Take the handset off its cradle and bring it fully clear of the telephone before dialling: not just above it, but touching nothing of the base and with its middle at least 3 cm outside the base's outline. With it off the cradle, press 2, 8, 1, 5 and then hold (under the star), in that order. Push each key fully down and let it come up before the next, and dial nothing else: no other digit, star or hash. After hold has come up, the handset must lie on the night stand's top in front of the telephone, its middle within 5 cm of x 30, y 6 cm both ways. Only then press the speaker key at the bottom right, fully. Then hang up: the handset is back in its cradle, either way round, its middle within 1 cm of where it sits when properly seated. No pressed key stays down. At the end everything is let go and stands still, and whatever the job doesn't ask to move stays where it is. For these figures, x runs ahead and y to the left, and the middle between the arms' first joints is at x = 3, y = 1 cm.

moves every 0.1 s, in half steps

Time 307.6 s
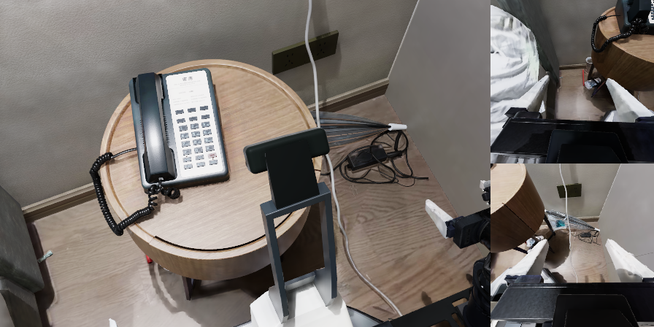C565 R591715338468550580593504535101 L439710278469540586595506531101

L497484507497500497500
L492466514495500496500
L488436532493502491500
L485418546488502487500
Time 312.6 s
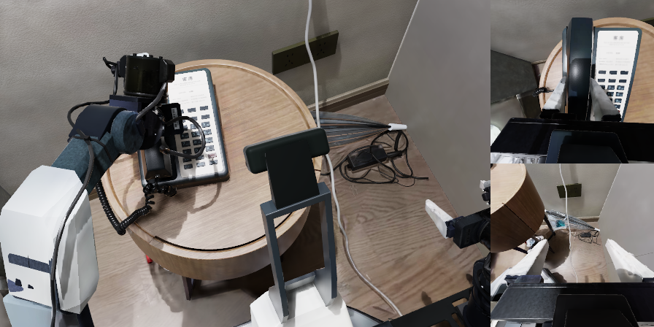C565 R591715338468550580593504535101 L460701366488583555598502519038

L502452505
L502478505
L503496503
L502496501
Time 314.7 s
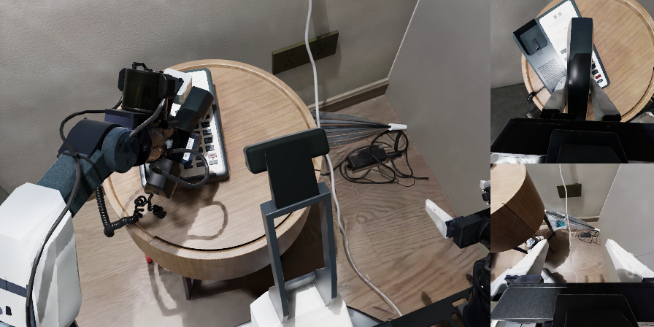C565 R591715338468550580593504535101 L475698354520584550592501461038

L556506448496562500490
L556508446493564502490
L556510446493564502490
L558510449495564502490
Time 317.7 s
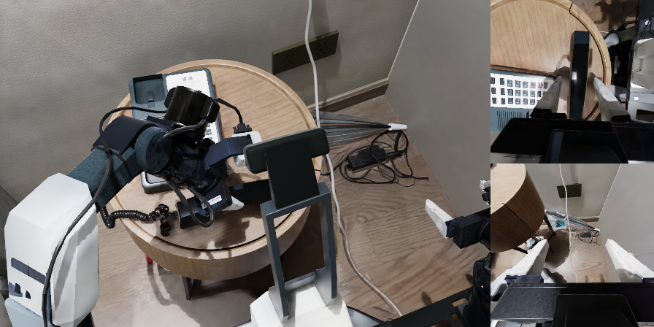C565 R591715338468550580593504535101 L496702335546587514532498405049

L485470535503458497460
L475490544503442497460
L469494554505432498477
L464496555507428498493
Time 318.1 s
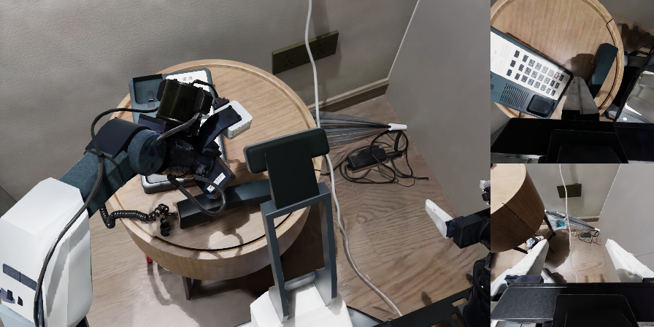C565 R591715338468550580593504535101 L492700344538586533568499427000

L464494555508428497500
L467496554506430496500
L466498556507428498500
L468500556506430500500
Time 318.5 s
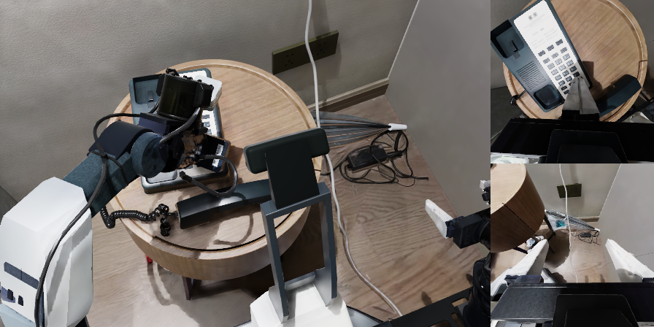C565 R591715338468550580593504535101 L484700355516584551596500471000

L473502556504432500500
L480506548504442500500
L484514541504452501500
L491522529501466503500
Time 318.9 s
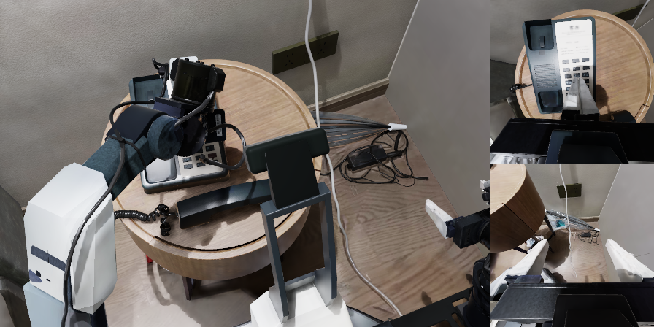C565 R591715338468550580593504535101 L479701364495582557599499511000

L496526522501474503500
L498524510499486502500
L501516503
L500506500
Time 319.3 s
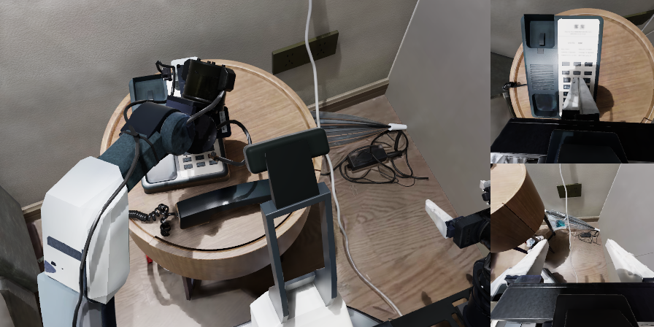C565 R591715338468550580593504535101 L479705366489583555598501518000

hold
L497496501
L497496501
L499496502
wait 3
L497508501
L497516503
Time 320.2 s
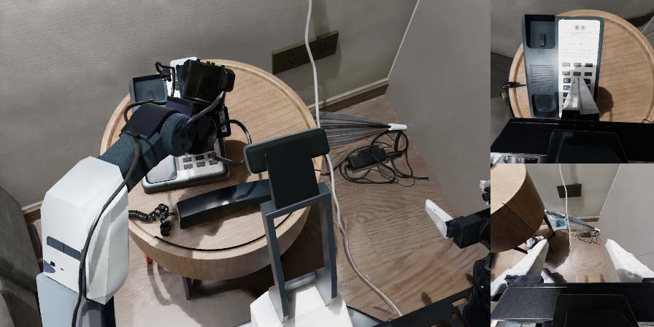C565 R591715338468550580593504535101 L478705366489582556598500519000

L496524500
L498526499
L501518498
L501512496
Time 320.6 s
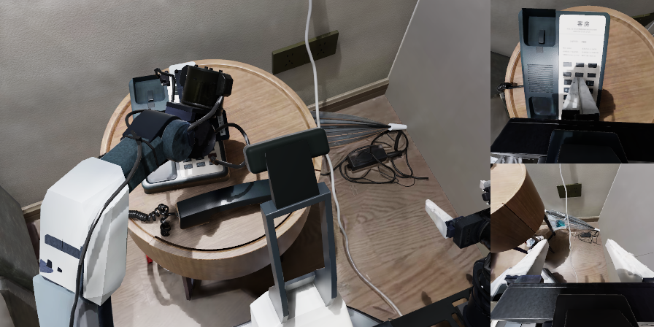C565 R591715338468550580593504535101 L478708366488582557598500520000

L501488498
L500468500
L506472483
L514488463
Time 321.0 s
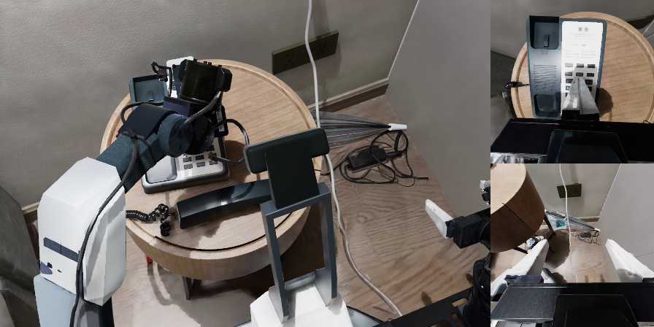C565 R591715338468550580593504535101 L478704365488582556598500520000

L512506456
L508506467
L504508484
L503512493
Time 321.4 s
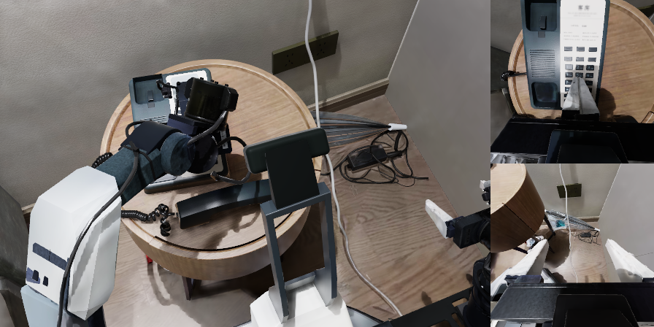C565 R591715338468550580593504535101 L479706359489582556598500520000

L503520497
L501526496
L501520496
L499512497
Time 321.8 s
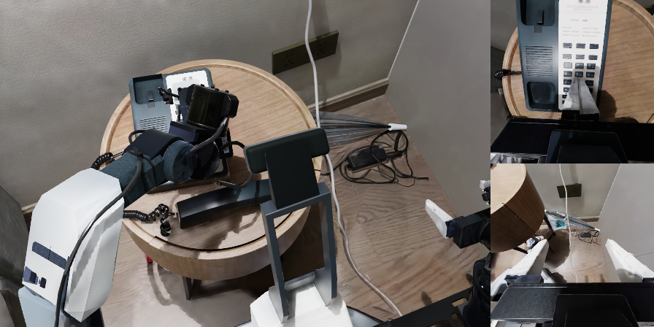C565 R591715338468550580593504535101 L479709359489582557598500520000

L499488497
L500468500
L484468520
L469476537
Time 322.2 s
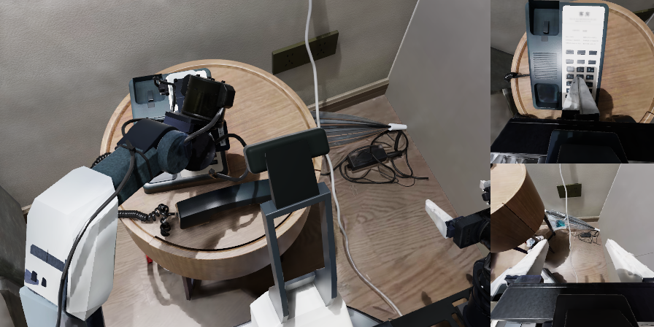C565 R591715338468550580593504535101 L476703362489582557598500519000

L466496534
L474506524
L489518511
L497522503
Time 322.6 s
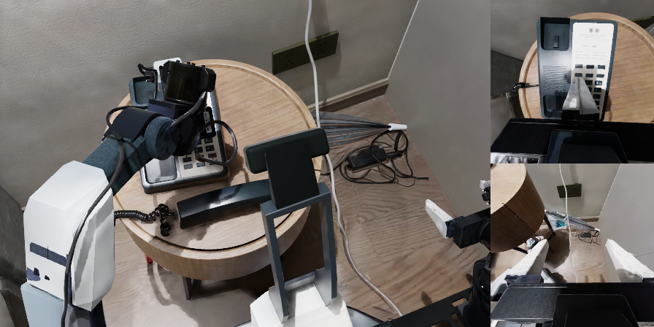C565 R591715338468550580593504535101 L473704365488582556598500520000

L503526499
L503530497
L501522496
L501512496
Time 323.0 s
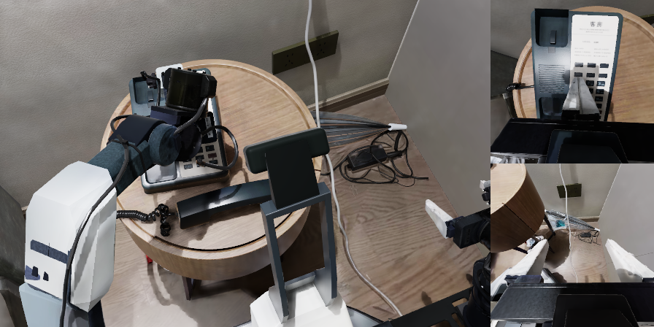C565 R591715338468550580593504535101 L473708365488581557598500520000

L501488498
L500468500
L518472496
L537486488
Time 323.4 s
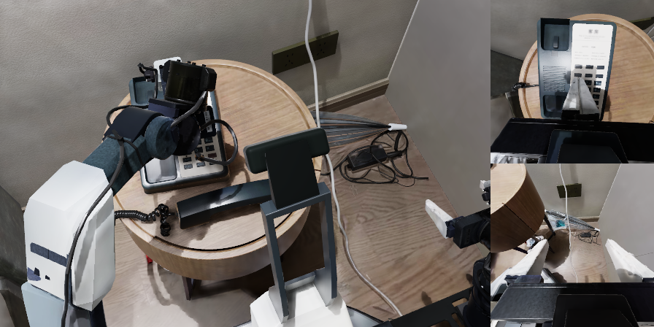C565 R591715338468550580593504535101 L474703365488581557598500521000

L538504484
L529514485
L516518491
L510520497
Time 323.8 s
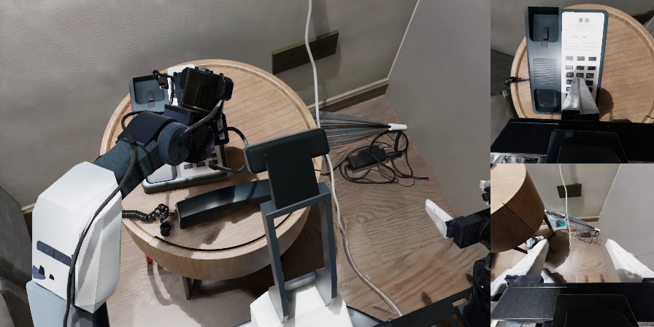C565 R591715338468550580593504535101 L478705363489582556598500520000

L505524498
L503530497
L501522496
L499512497
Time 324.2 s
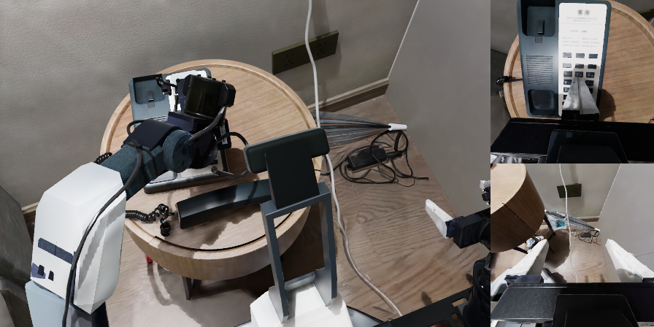C565 R591715338468550580593504535101 L479708363489582557598500520000

L501488498
L500468500
L496472483
L494486466
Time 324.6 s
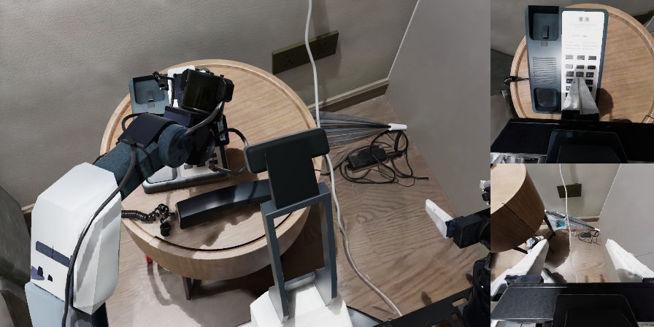C565 R591715338468550580593504535101 L478705361488582556598500520000

L488502446
L487502444
L488502457
L493502472
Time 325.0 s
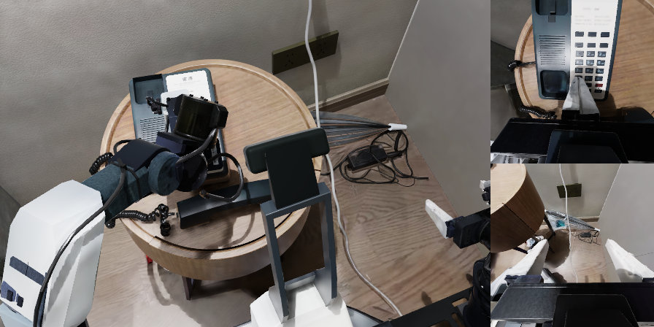C565 R591715338468550580593504535101 L475707352488582555598501519000

L496506488
L500514494
L501520496
L501526496
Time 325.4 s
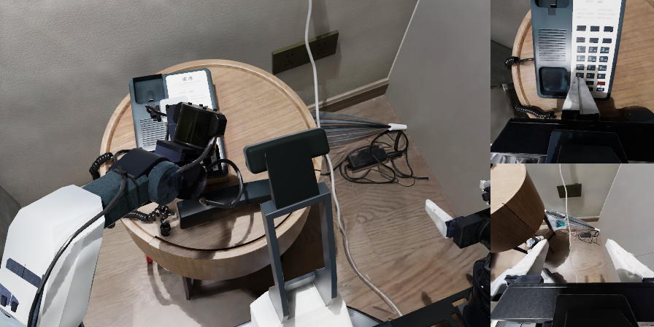C565 R591715338468550580593504535101 L475710351488582556598500520000

L500520496
L501512496
L501488498
L500468500
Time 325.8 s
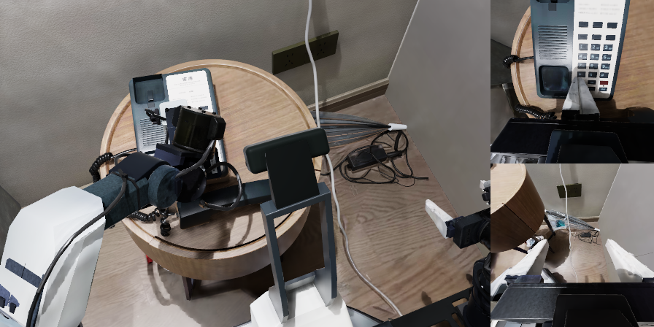C565 R591715338468550580593504535101 L475709351488582556598501520000

L521470501
L538482501
L536500496
L529508496
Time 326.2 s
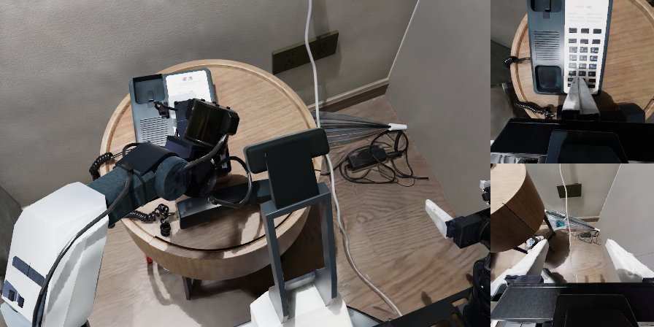C565 R591715338468550580593504535101 L479706351489582556598500520000

L527506497
L527504497
L525504497
L520504497
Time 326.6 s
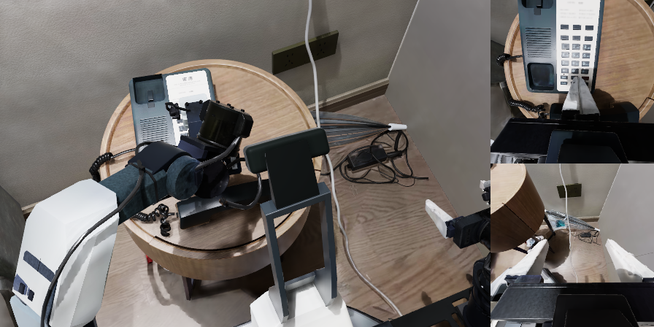C565 R591715338468550580593504535101 L484706351489582556598500520000

L516504497
L516506497
L516508497
L514508497
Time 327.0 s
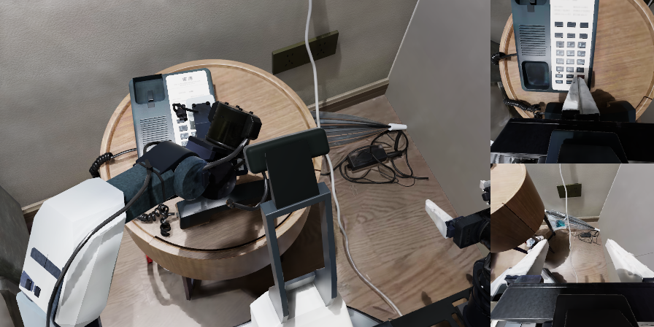C565 R591715338468550580593504535101 L486707350489582556598500520000

L510506497
L505504498
L505502498
L503502499
L504502500
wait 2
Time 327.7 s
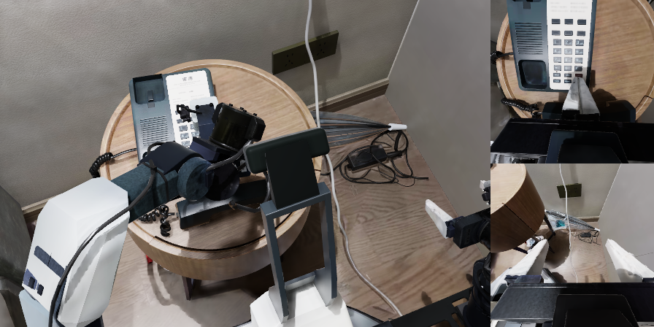C565 R591715338468550580593504535101 L487707350489582556598500519000

hold
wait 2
L500506500
L500514500
L500522500
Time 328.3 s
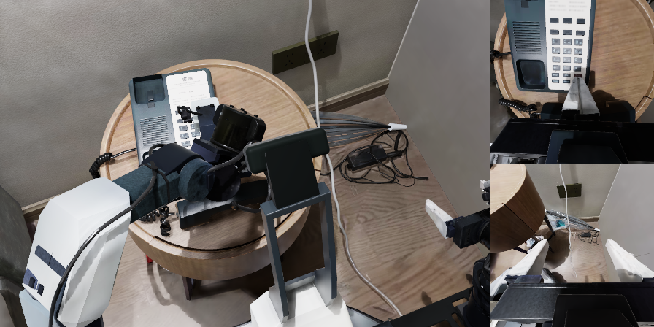C565 R591715338468550580593504535101 L487708350489582556598500519000

L499528497
L497522497
L499512497
L498488499
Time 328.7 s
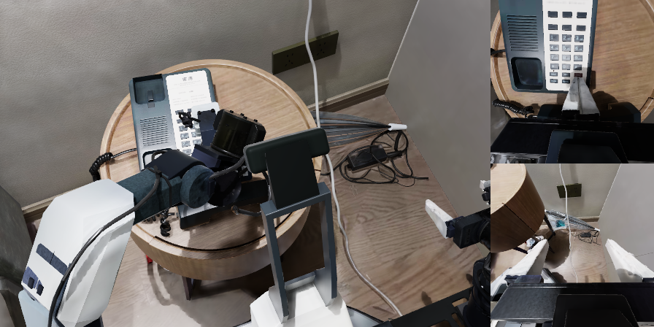C565 R591715338468550580593504535101 L487710350489582556598500520000

L497468501
L499472502
L501486503
hold
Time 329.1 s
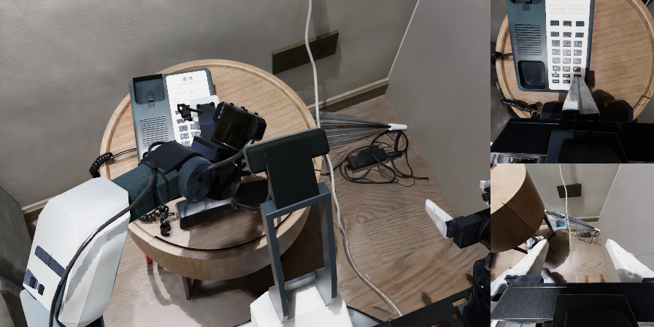C565 R591715338468550580593504535101 L487707351489582556598500519000

hold
hold
L499484497501504498500
L500468496501508498500
L506462489498528499540
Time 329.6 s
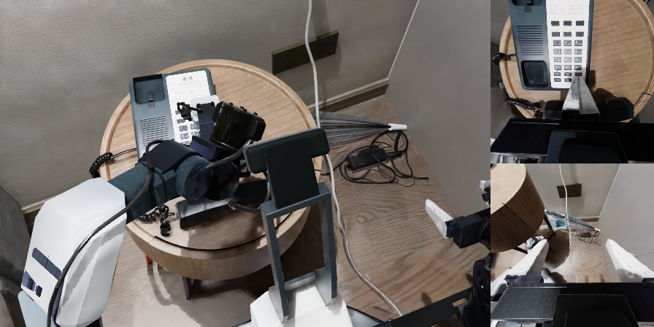C565 R591715338468550580593504535101 L487705349491583556599501513005

L514462486497546497540
L512476479497558497540
L511486476499564497533
L507494475498564499520
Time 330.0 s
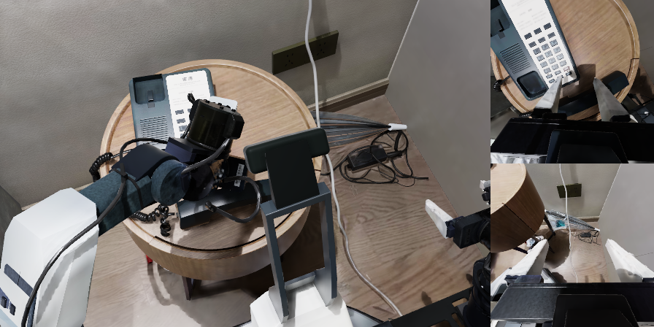C565 R591715338468550580593504535101 L492701345516584551595500469058

L509494476497566501508
L509496476496566500500
L509500476495566502500
L510500478497564503500
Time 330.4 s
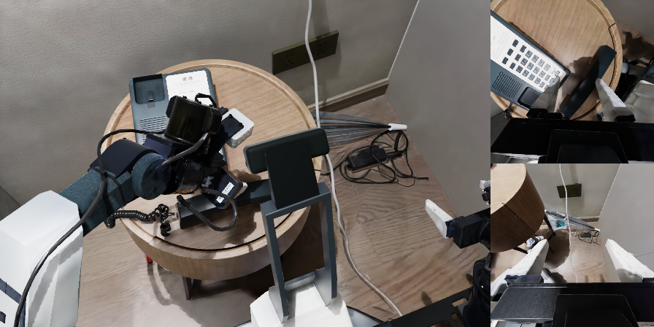C565 R591715338468550580593504535101 L494700339537586535569500427062

L512502479497562503500
L512506481497554503500
L510506485497546503500
L508506490497536501500
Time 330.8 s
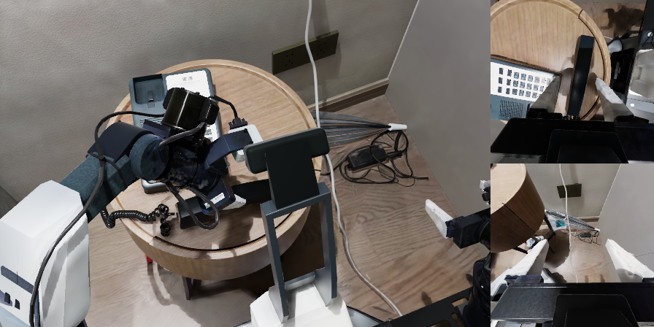C565 R591715338468550580593504535101 L497701335546587519537500407062

L507506494497526501500
L503504497497514501500
L503502499499508502500
hold
